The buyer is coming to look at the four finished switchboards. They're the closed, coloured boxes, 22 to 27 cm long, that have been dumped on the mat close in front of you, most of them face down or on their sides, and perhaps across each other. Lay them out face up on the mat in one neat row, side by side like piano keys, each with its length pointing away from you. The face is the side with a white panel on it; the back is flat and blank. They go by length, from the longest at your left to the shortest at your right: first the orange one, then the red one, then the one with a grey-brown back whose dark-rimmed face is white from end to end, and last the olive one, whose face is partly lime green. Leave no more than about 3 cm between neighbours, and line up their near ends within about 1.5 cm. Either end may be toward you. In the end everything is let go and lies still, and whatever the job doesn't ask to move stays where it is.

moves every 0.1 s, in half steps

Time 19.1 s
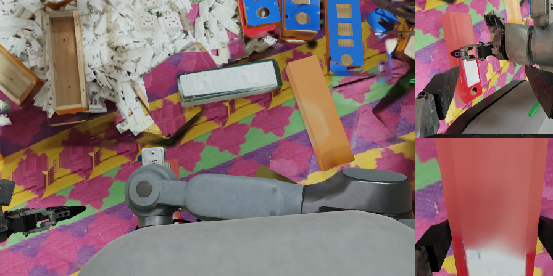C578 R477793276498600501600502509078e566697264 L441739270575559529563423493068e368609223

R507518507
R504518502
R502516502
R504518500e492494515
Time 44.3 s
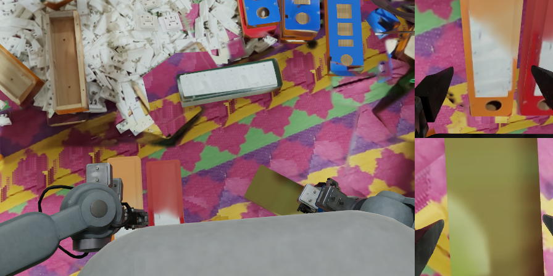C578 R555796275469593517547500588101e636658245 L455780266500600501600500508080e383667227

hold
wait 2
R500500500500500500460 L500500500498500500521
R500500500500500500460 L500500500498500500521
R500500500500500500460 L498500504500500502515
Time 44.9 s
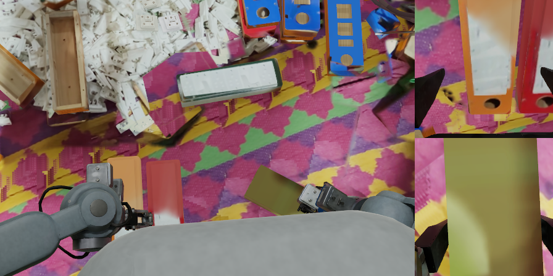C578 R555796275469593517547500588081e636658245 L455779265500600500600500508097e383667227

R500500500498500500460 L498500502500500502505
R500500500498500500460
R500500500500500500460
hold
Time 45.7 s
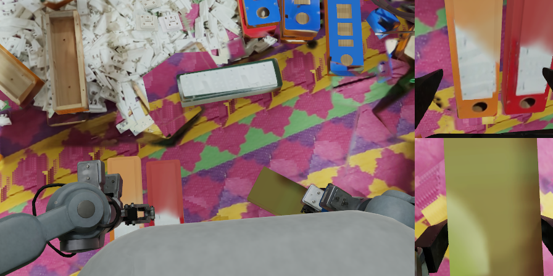C578 R556789274469594515547501588081e638654245 L459775269513599506599486509099e380662225

R480442516 L511478511510498481500
R470446519499502506490 L511480509508498483500
R458442517497502508490 L521476512511496477500
R453438523499500510490 L510478515510496481500
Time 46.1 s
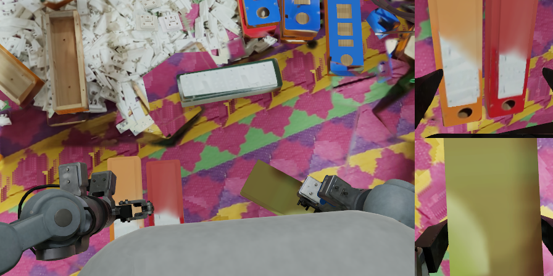C578 R551779276466593513547505588081e640649245 L462771272528595514595471510099e375654221

R449442525494502513490 L515478512511498477500
R447444522490504515490 L520472518513498473500
R459456526495502511490 L507482511510496483500
R459460524490502517490 L508482515510496479500
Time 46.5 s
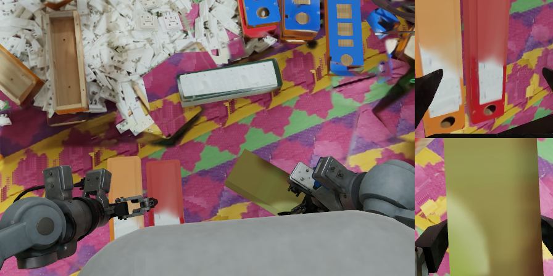C578 R542770278458590506548517586081e640648246 L466766275544587522588454509099e373648219

R451456521483504522490 L518474518513496471500
R448454532483506524490 L512472521515494470500
R446458534483506526490 L516472518515496470500
R446462530483506526490 L512476519515496470500
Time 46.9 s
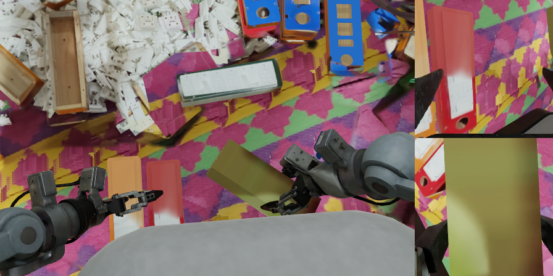C578 R533763280444583496547536581081e639648249 L470760279560574531576436505099e372644217

R446462530483506526490 L514474522515496470500
R444462530481506526490 L514476520513496469500
R446462530481506526490 L518474520513494469500
R449462529481506526490e483518530 L516476522515494470500e514534483
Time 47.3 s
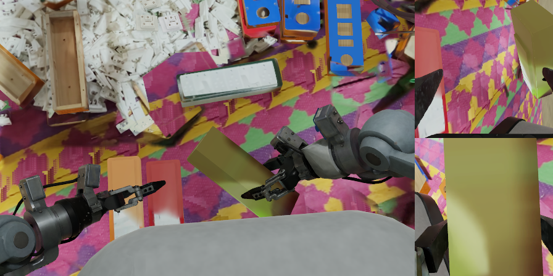C578 R521755284428568485541559570081e636654253 L476753285576550542556417498099e373647216

R449464529481506526490e481518530 L520476522516496468500e518542482
R453468525481506526490 L517478524513494469500
R457470521481506526490 L515478524513494469500
R468476519481506526490 L520476522516494468500
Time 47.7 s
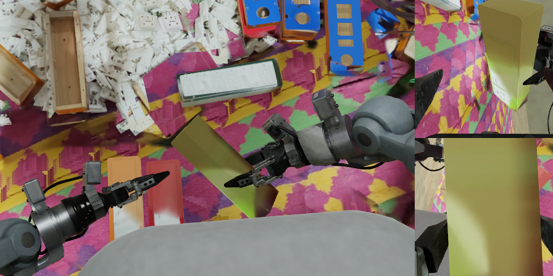C578 R512749287416550479530575558081e632659257 L481746289584525548534407489099e377657214

R474480519481506528490 L519480524515494470500
R480484516479506526490 L519482524515494470500
R483488512477508526490 L521482526515494470500
R483486510479508526490 L519488524513494471500
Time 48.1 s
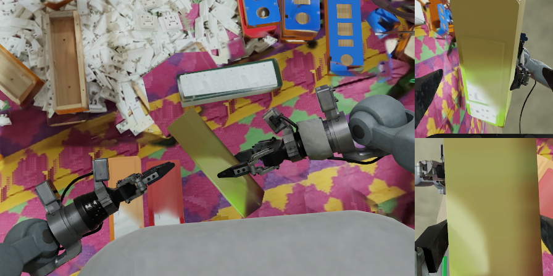C578 R508745289407529477517588544081e626665260 L487741293585498552511403479099e385670214

R483488510479506524490e470530517 L518492522513496475500
R481488510481506524490e468528519 L514500520508496487500
R483488512483504522490 L514502518e520522498
R483486510486504519490 L514498516
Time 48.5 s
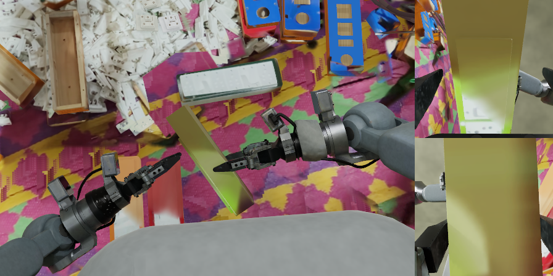C578 R504743291403510477503595531081e620671262 L490741297583489554503403475099e391677215

R483486510488504515490 L519496512
R481484508491502511490 L523496511
R481484510495502508490 L523492513
R487486509 L515494508
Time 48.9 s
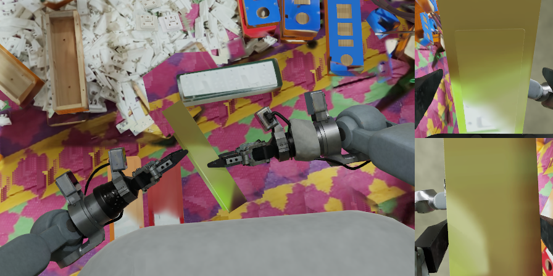C578 R501742291402504478498597526081e617674263 L493741300583489554504403475099e393679215

R493488505 L513494506
R498490504 L515496506
R498490504e501492512 L517494506
R497490506e500492514 L515496506
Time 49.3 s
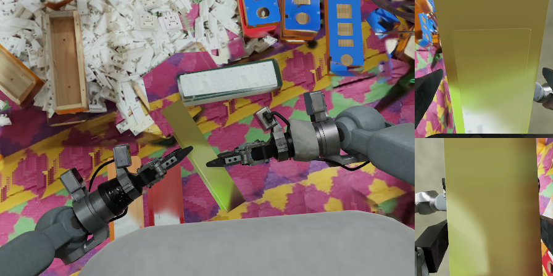C578 R501741292402503479498597525081e617674264 L496740301583489554503403475099e394680216

R498492504 L515496506
R498492504 L515496506
R500494502 L512496501
R500496502 L508496497
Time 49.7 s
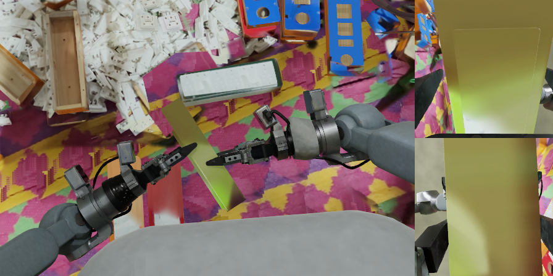C578 R501741292402503479497597526081e617674264 L497740303583489554503403475099e395681216

L506498497
L504500496
L504500496
L504500496
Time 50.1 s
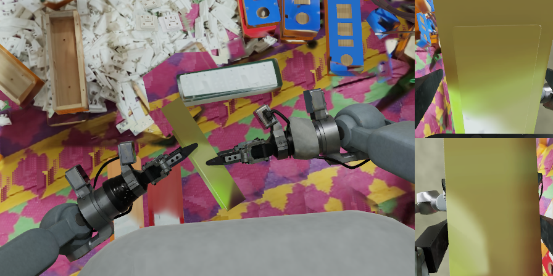C578 R501741292402503479497597526081e617674264 L498740302583489554503403475099e395681216

hold
hold
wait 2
L500498500500502500460
L500498500500502500460
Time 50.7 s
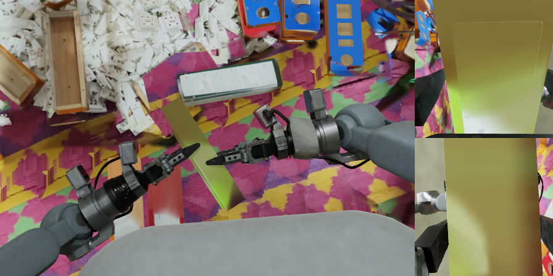C578 R501740292402502479497597526081e617674265 L498739302584489554503403475086e395681217

L500500502500500500460
L498500500500500500460
L498500500500500500460
L498500500500500500460
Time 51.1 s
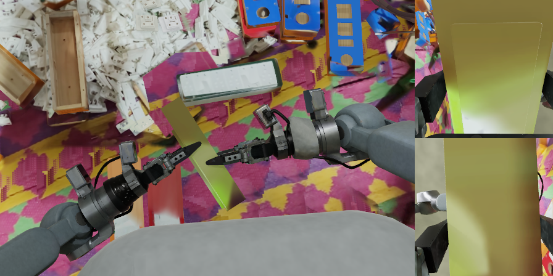C578 R501740292402502479497597526081e617674265 L498739302584489554503403475081e395681217

hold
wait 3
R500500500500500500522
R500500500500500500522
R500502500500500500519
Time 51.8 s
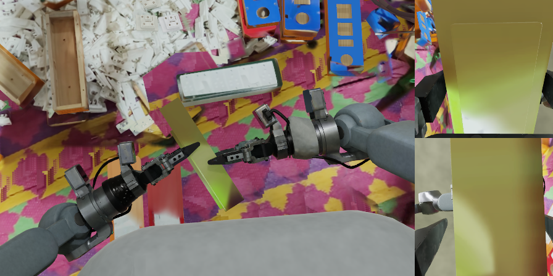C578 R500740292402502479496597526095e617673265 L498740302584489554503403475081e394681217

R502506500500500498507 L504498500
R502506498 L504496500
R502506498 L504496500
R502504498
hold
R522502504
R543500509
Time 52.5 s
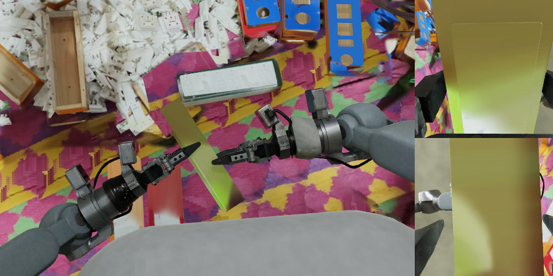C578 R503740293402502479496597526102e618673264 L498740302584489554503403475081e395681217

R555502514
R555502514
R540510524493508493500
R526518537487514487500
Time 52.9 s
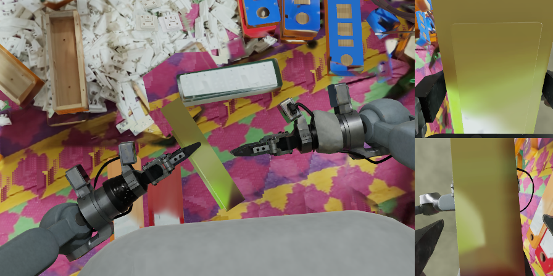C578 R512742297402505482501597523102e621670264 L498740302584489553503403475081e395681217

R512520540484518482500
R504520541482522480500
R500520538482524480500 L509514493495500508490
R498520538482524480500 L518526486492502515490
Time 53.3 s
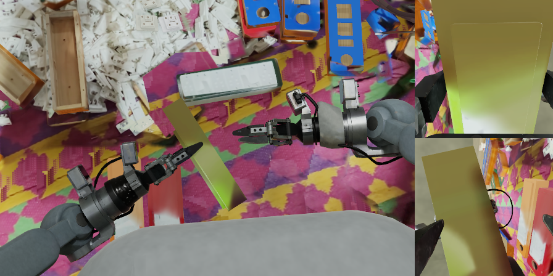C578 R514747307402520498519598508102e625667261 L499742302584494554507403477081e394680216

R494518538480522480500e516478502 L523528476489504525490
R494518538480522480500e513476508 L523530478487504531490
R492520535482520480500 L525522477484506532490
R492520535482522480500 L529520477484506532490
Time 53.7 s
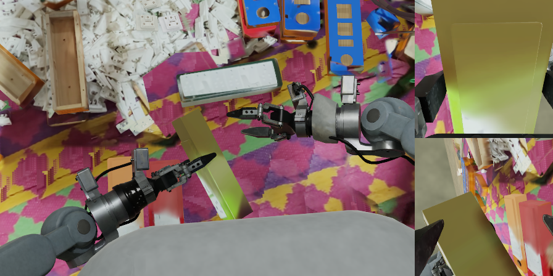C578 R513753316407536511535593488102e627664261 L503750297584520551530405488081e389675216

R489518541482524480500 L529518477487506531490
R490516539482522480500 L529518477487506531490
R490518539482522480500 L527520477485506530490
R487516543484522480500 L528520479487506531490e506508501
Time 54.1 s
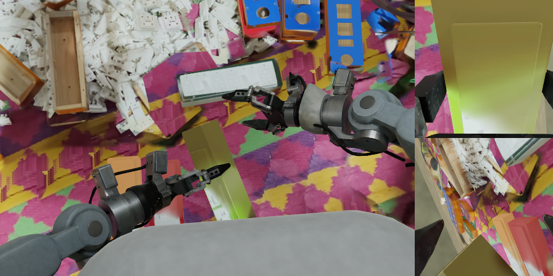C578 R513759324418553520546583468102e627664261 L507757292577547544553415498081e387673217

R483516540484522480500 L528520481486506533490e516518504
R485516543482522480500 L530520483485504530490
R485518543482522480500 L530518487487506531490
R487518545484524480500 L528522483487506531490
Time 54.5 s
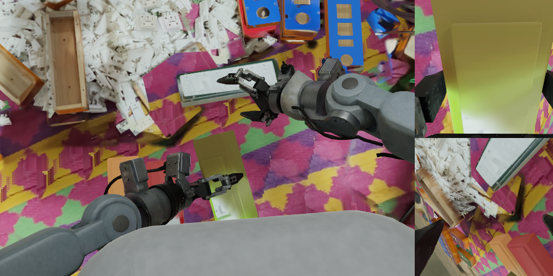C578 R512765333432569525552569449102e622667266 L512763288563569534573431504081e393679220

R485520541482524480500 L528522481487504531490
R485522541482522480500 L528524481484504532490
R487522543484522480500 L530526481484506532490
R493526544482524480500e442546514 L528526485485506530490
